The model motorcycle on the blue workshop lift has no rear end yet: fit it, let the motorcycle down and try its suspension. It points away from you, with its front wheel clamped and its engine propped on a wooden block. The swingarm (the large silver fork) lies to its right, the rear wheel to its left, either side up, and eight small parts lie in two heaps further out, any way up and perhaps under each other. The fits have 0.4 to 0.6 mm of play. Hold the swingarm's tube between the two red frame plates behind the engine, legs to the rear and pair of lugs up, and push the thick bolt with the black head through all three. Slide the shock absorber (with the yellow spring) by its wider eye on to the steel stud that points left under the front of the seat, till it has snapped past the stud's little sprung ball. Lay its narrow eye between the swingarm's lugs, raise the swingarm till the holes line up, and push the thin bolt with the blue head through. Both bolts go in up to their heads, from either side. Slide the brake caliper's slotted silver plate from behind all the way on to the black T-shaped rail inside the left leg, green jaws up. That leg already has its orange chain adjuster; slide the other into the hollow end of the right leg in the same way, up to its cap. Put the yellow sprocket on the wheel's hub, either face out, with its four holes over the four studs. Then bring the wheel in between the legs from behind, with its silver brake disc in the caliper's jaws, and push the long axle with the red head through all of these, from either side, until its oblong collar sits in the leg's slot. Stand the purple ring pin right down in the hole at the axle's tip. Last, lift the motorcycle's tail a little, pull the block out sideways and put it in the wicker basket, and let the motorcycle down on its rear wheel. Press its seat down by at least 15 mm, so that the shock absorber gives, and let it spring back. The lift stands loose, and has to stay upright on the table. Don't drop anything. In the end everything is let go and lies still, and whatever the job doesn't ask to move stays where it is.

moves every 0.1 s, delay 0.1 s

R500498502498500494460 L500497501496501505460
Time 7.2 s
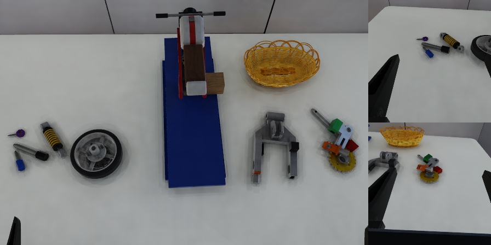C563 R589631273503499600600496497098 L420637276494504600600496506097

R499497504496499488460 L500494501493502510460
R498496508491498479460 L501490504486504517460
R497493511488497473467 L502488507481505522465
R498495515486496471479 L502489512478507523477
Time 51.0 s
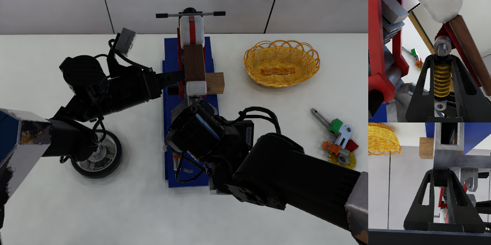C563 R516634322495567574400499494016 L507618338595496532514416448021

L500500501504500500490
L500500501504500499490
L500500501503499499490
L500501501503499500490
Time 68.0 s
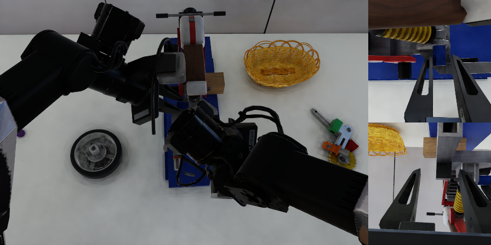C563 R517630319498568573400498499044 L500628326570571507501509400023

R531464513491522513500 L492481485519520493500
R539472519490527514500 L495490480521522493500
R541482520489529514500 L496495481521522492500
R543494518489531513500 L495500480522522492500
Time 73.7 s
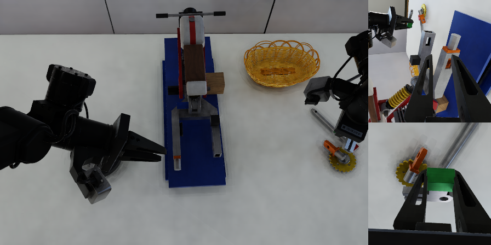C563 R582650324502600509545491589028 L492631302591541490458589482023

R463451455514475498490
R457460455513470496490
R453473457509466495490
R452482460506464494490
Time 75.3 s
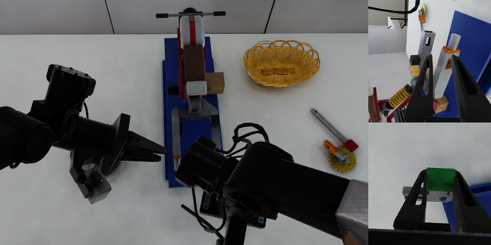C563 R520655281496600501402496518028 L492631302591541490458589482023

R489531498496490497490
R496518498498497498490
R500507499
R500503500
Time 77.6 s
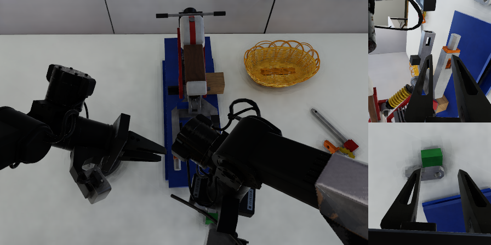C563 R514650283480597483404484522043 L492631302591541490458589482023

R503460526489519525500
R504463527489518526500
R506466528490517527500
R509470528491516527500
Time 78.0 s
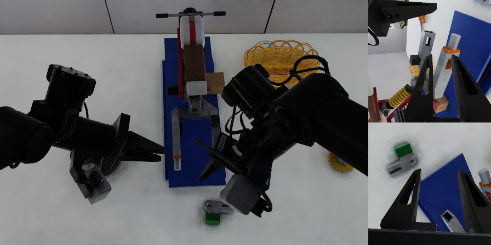C563 R513635291443578475423460549043 L492631302591541490458589482023

R513474528492515527500
R516477527493514528500
R518486524494511526500
R519495522496509524500
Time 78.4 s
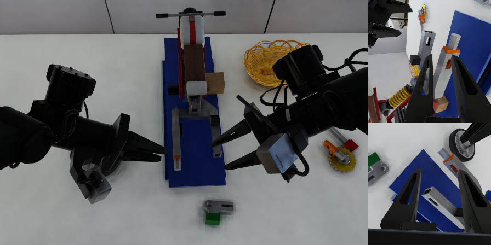C563 R517625301414546479453443567043 L492631302591541490458589482023

R516502516497506518500
R513505511498504512500
R508503507499503507500
R505503505500502505500
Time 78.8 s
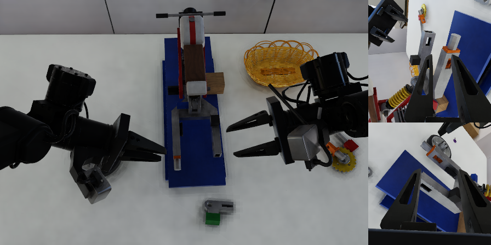C563 R522625306404524484472438573043 L492631302591541490458589482023

R503500503
R502500501
hold
hold
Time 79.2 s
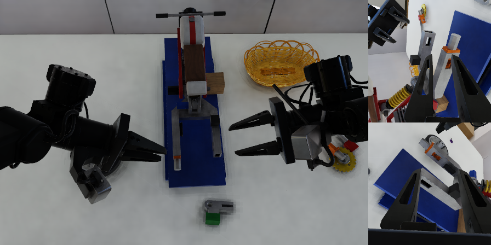C563 R523626307404521485474437573043 L492631302591541490458589482023

R501498501
R501498501
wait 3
L507487496499500508521
L515473492497500515521
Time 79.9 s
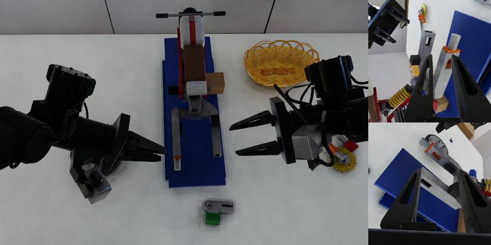C563 R523626307403521485475437573043 L492631302590543491456588481027

L521465490499501516511
L521470489500502517500
L520483488499502518500
L520492488500502517500
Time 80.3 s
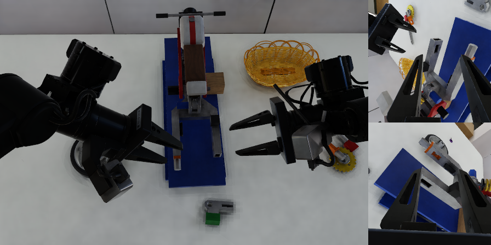C563 R523626307403521485475437573043 L498620298577563490437574479043

L518500487501503517500
L517503486502503518500
L516507486503503518500
L516510485504504517500
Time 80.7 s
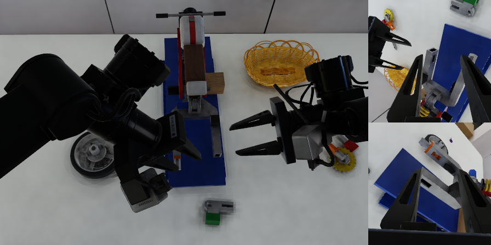C563 R523626307403521485475437573043 L504620294559580490420556481043

L515514484505504517500
L514517484506504516500
L513521484507504516500
L512524484508504516500
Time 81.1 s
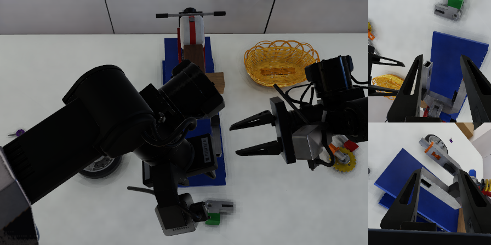C563 R523626307403521485475437573043 L509626289538592496408537488043

L512529483509505516500
L511532482510506515500
L509535484509505513500
L507535486508505511500
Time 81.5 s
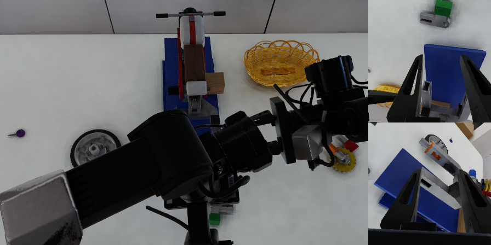C563 R523626307403521485475437573043 L513636283518598508402519497043

L505531489507504509500
L504526491505503507500
L503521493504502505500
L502518495504502504500
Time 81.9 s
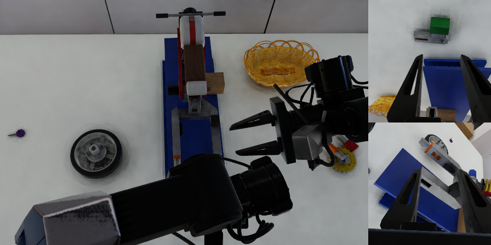C563 R523626307403521485475437573043 L515647280508598516400508503043

L501515496503502503500
L501512497502501503500
L501510498502500503500
L502510497502501502500
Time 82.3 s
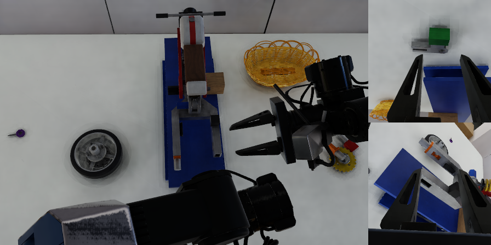C563 R523626307403521485475437573043 L515652279505598520400504505043

L502510497502501502500
L501509497502501502500
L501508498
L500505499
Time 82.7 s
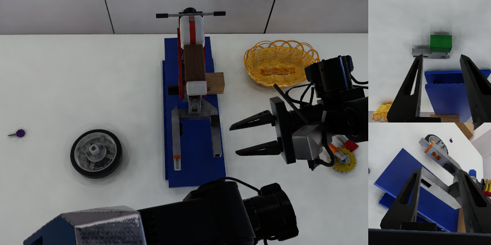C563 R523626307403521485475437573043 L516655278503597522400502506043

L500502500
hold
hold
L500508503500501502500
L500513505499502502500
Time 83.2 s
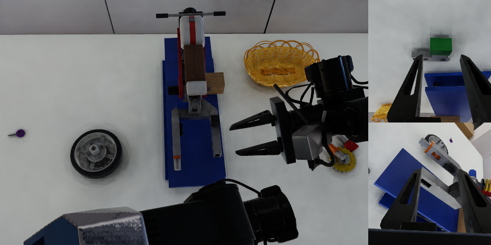C563 R523626307403521485475437573043 L516656278503597522400501506043

L500513505499502502500
L498511504
L500510502
L499509502
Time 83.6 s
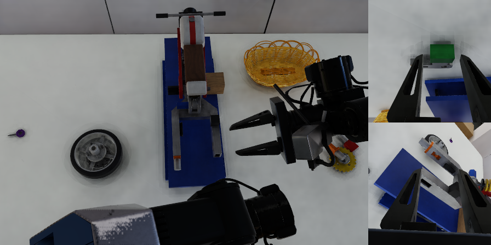C563 R523626307403521485475437573043 L516660279501598522400500508043

L499508502
L499506502
L500506502
L500507502
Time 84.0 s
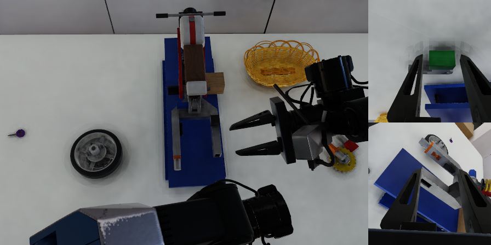C563 R523626307403521485475437573043 L516663279501598522400500508043

L500507501
L500504501
hold
hold
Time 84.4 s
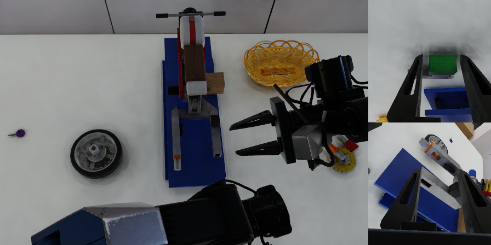C563 R523626307403521485475437573043 L516665280501598522400499508043

hold
L500500500499500500460
L500500500499500500460
L500500501500500500471
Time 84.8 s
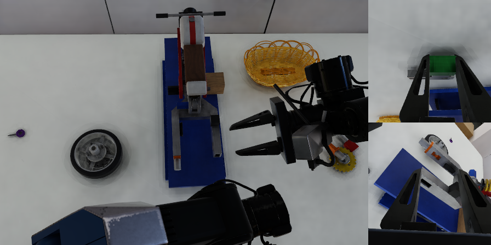C563 R523626307403521485475437573043 L516665280501598521400500508028

L500500500500500500473
L499500500500500500473
L499500500500500500473
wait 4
L500495500
L500491500
L501480500500494496490
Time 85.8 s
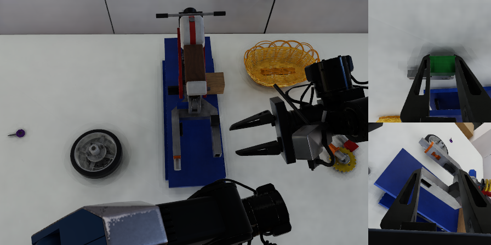C563 R523626307403521485475437573043 L516664280501598521400499508028

L502472500499489491490
L504464499498481484490
L503461500497475480490
L503461501497474479490
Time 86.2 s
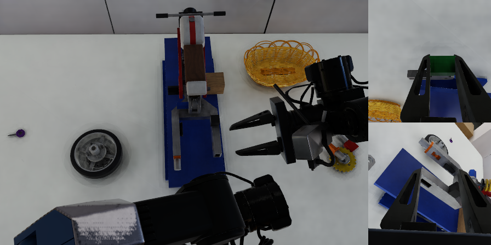C563 R523626307403521485475437573043 L517655280510598520402513487028

L502463502496474479490
L502467503495475478490
L501470505495475477490
L499472507494475476490
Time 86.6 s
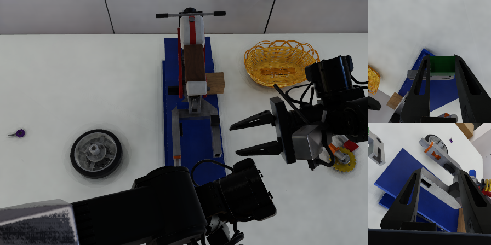C563 R523626307403521485475437573043 L518642281531593521421538451028

L498473508493476476490
L497475510492477476490
L497476511492479475490
L494478513490481475490
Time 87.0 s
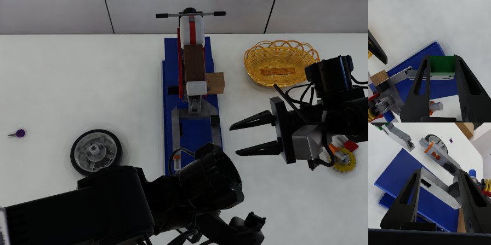C563 R523626307403521485475437573043 L518632284552581526459551425028

L492480514488482475490
L489483518486484475490
L486486520483487475490
L482497524480491479490
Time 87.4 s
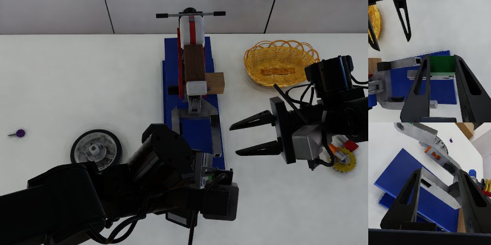C563 R523626307403521485475437573043 L516625290572564526495542410028

L479507526479496482490
L479517525481499488490
L481523524484501493490
L488519517489501496490
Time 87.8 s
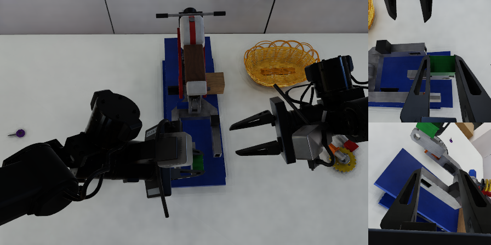C563 R523626307403521485475437573043 L509627298585552512505516401028

L492513512494500498490
L497504504
L500499502
L501498501
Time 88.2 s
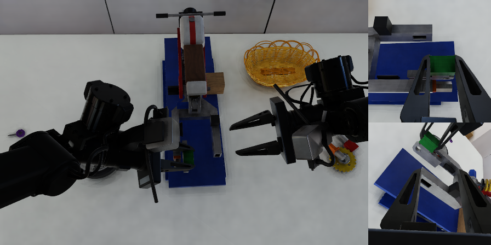C563 R523626307403521485475437573043 L506632301586551507505507400028

L501498500
L501498500
L501498500
hold
L500498502
L499497503
L497497505
L496497505
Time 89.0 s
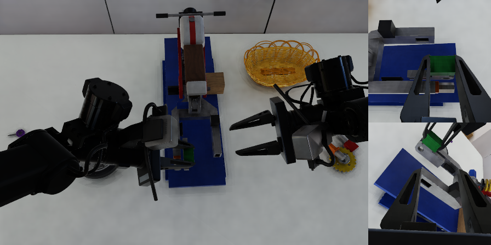C563 R523626307403521485475437573043 L506631302586550508504508400028

L498499503
hold
hold
hold
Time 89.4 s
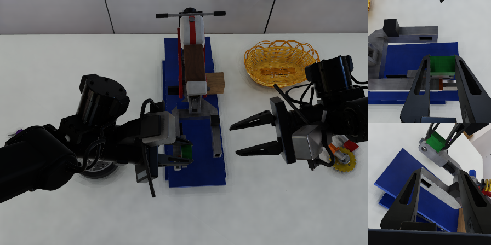C563 R523626307403521485475437573043 L505631303586550508504508400028

L499501500
L499502500
L499502500
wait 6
L500500501499501499490
L500499503
L500500504
L500499504
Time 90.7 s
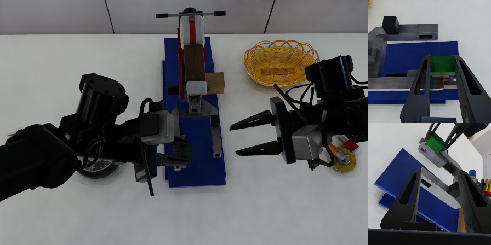C563 R523626307403521485475437573043 L505631304587549507504507400028

L500498503
L500498504
L500499504
L500500504
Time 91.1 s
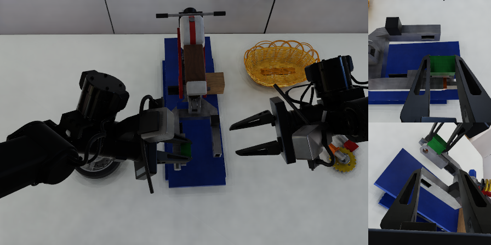C563 R523626307403521485475437573043 L505631304587549506503506400028

L500500504
L500500504
L500500504
L500500504
L500500504
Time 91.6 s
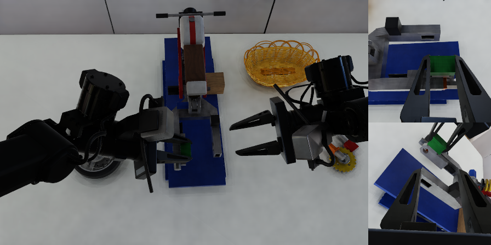C563 R523626307403521485475437573043 L505631304587549505503506400028

L500500504
L500500503
L500500503
L500500503
L500500503
L500500503
L500500503
L500500503
L500500500
L501500498
L501500496
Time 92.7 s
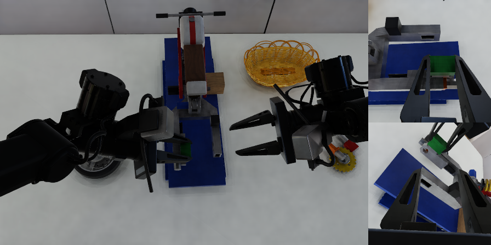C563 R523626307403521485475437573043 L505631304587549505503506400028

L501500493
L500500494
L500499494
L500499495
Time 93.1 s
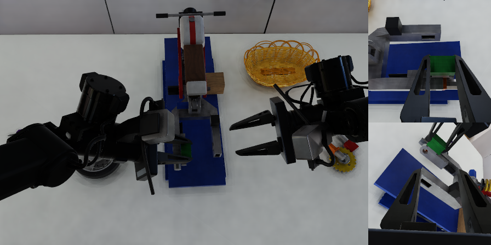C563 R523626307403521485475437573043 L505631304587549507504508400028

L500499495
L500499494
L500499495
L500500495
L500499496
L500499497
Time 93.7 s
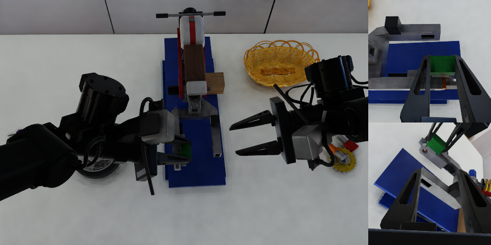C563 R523626307403521485475437573043 L505631304587549507504507400028

L500499498
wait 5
L500500502
L500500504
L500500505
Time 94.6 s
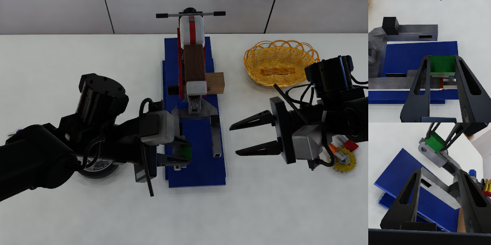C563 R523626307403521485475437573043 L505631303587549506504507400028

L500500506
L499501506
L499501506
L500500505
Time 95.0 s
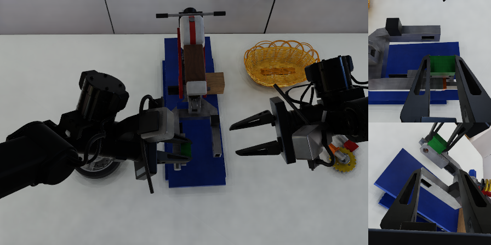C563 R523626307403521485475437573043 L505631304587549506503506400028

L500500504
L500500502
L500500502
L500500502
L500500502
hold
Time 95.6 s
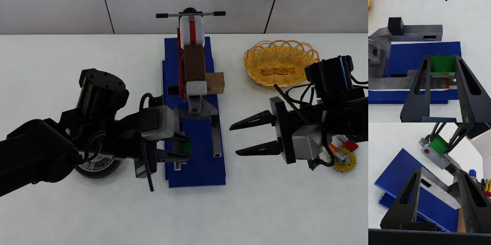C563 R523626307403521485475437573043 L505631305587549506504506400028

hold
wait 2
L500500504
L500500507
L500500508
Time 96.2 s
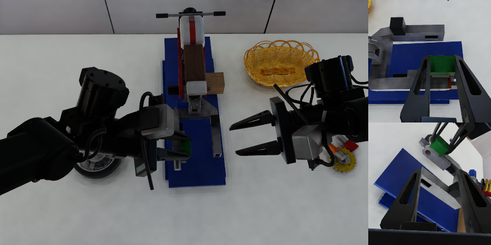C563 R523626307403521485475437573043 L505631306587549506503506400028

L500500509
L500500508
L500500510
L500500512503498500490
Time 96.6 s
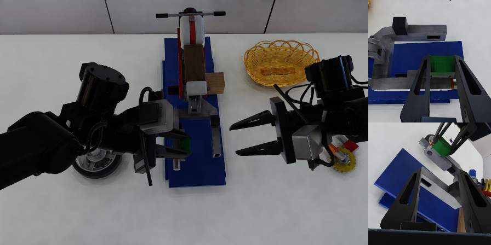C563 R523626307403521485475437573043 L504631307587550504502504400028

L501500513503498500490
L501500514503498500490
L501500509
L500500502
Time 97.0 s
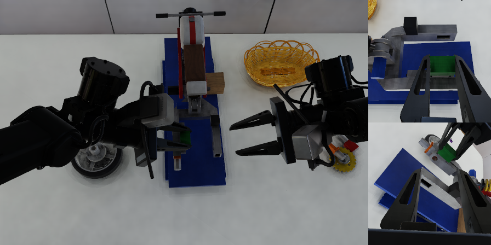C563 R523626307403521485475437573043 L505631310587549506504506400028

hold
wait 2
R505503501497503496482 L500500502501500500540
R511505501494507492482 L500500501501500500540
R521508502490513485490 L496498500500500500536
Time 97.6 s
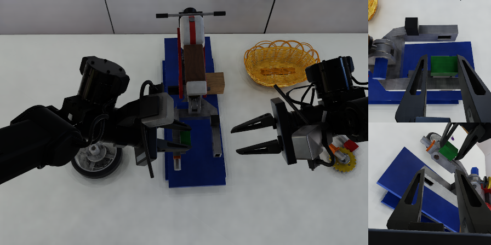C563 R524627307404524487474440576031 L505630310587549507504507400044

R529510502487517481500 L492496498500500500515
R533510502486520481500 L485493495503502498500
R533509503486521481500 L479490492506505497500
R533509502487522482500 L479496488514511493500
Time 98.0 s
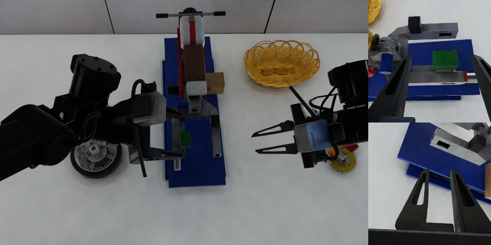C563 R535633309412548502482463591026 L501628310588547507502511401069

R533510501487522482500 L483501485521516489500
R533510501489523483500 L485506485524515489500
R532512501489524483500 L486506487524514489500
R532512501490525483500 L488504488520511491500
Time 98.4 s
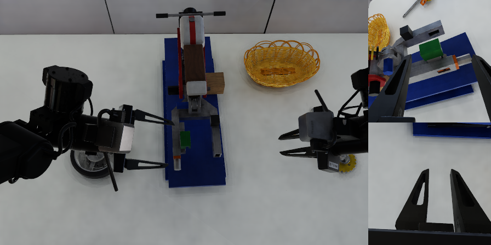C563 R548638310431571517507483598026 L495627305594533500485543411069

R532512500490525484500 L490504491516508493500
R532512500491525484500 L493503493510505495500
R532513500492526484500 L495503495505503497500
R532514500494526484500 L498502497502502499500
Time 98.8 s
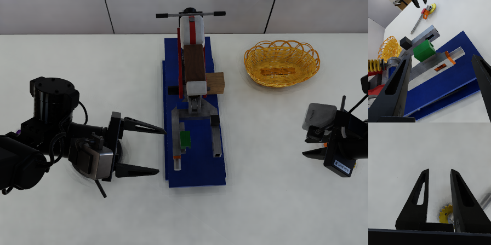C563 R562644312459587527540491591026 L492628302597525496481562424069

R532514499495526484500 L499501498
R531514500497525485500 L499500498
R529514500498524486500 L499500498
R524513500498520488500
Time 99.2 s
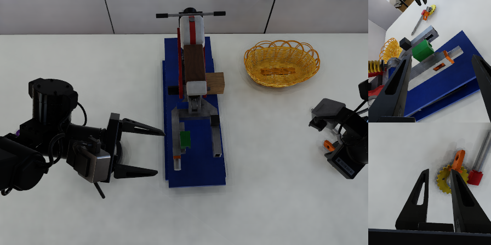C563 R576649312491595531570483570026 L492629302597524495481563425069

R519511500498516490500
R512509500498511493500
R507507499499506496500
R503505499499502498500
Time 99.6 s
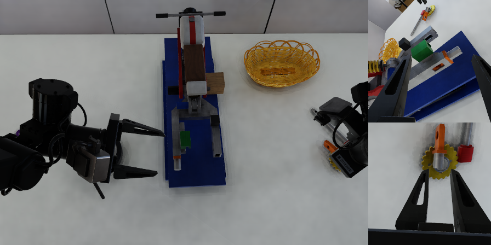C563 R583652313509595530580475554026 L491629302597524495480562424069

R501503499
hold
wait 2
R500507501499500500504
R500512503499499501500
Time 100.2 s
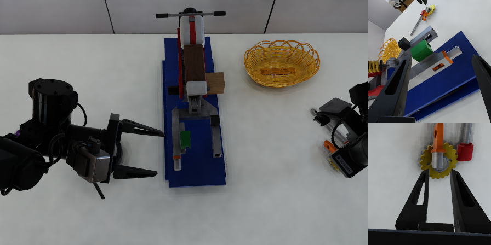C563 R584653313511595530581474553026 L491629302597524495480562424069

R501515502
R501513501499499501500
R501509501
R501508501
